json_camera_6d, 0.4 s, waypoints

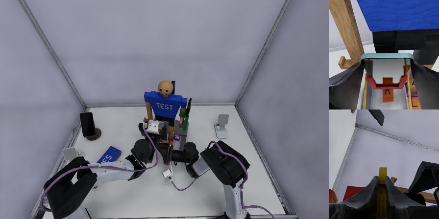R -44 192 796, -99 -9 13, -8 -43 -90, 12. L -35 76 763, 21 -79 57, 98 17 -14, 70. Camera 836, 0 -69 -72
{"right": {"position": [-0.044, 0.192, 0.796], "rotation": [-0.138, 0.899, -0.414, -0.082, -0.427, -0.900], "gripper": 0.012}, "left": {"position": [-0.035, 0.076, 0.763], "rotation": [-0.015, -0.586, -0.810, 0.977, 0.165, -0.137], "gripper": 0.070}}

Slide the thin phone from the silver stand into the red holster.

{"right": {"position": [-0.044, 0.192, 0.796], "rotation": [-0.136, 0.900, -0.415, -0.081, -0.427, -0.901], "gripper": 0.000}, "left": {"position": [-0.037, 0.086, 0.780], "rotation": [-0.025, -0.614, -0.789, 0.975, 0.159, -0.155], "gripper": 0.028}}
